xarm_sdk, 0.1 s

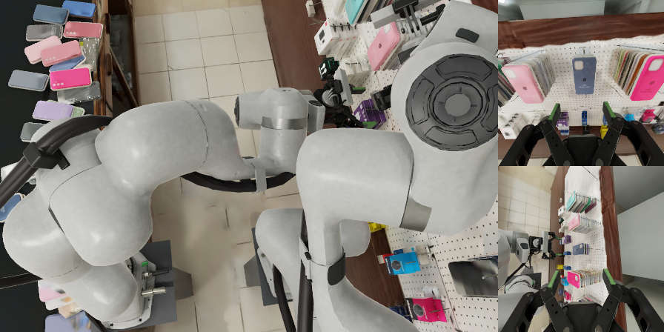R 179 -388 961, 48 -50 -72, 3 -81 58, 91. L 280 -449 666, 2 -98 -18, -100 -2 -1, 90. Camera -83 -30 1423, 31 -12 -94, -15 -99 8
right.set_servo_cartesian([179.3, -388.5, 961.4, 141.0, -22.1, 18.7])
right.set_gripper_position(850)
left.set_servo_cartesian([280.3, -449.0, 666.5, -177.0, -79.6, -91.9])
left.set_gripper_position(843)

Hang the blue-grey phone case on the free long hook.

right.set_servo_cartesian([179.3, -388.5, 961.4, 141.0, -22.0, 18.7])
left.set_servo_cartesian([268.5, -420.9, 664.5, -181.1, -78.8, -89.0])
left.set_gripper_position(845)
